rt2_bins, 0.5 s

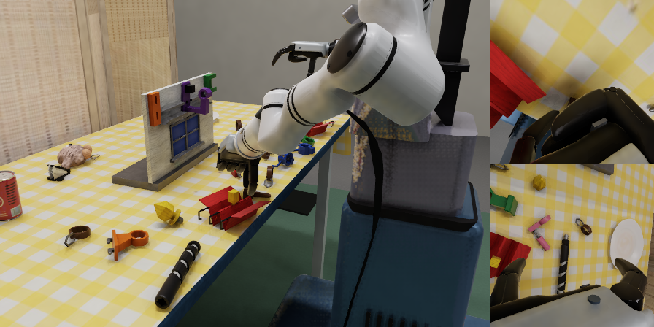R 340 -392 188, 46 34 -82, 87 4 50, 104, tips -4 40 132, -5 160 141, -14 89 85, -32 88 81, -51 93 79. L 265 115 20, -15 -11 -98, 57 -82 1, 28, tips 13 70 134, 16 122 140, 20 86 84, 37 87 77, 56 94 73. Camera -49 878 391, 36 -86 -35, -92 -39 0

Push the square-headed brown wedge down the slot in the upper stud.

0 128 128 128 128 128 128 0 128 128 128 128 128 128 128 128 128 128 128 128 128 128 128 126 127 119 127 129 127 255 128 132 127 128 125 127 128 128 128 128 128 128 128 128 128
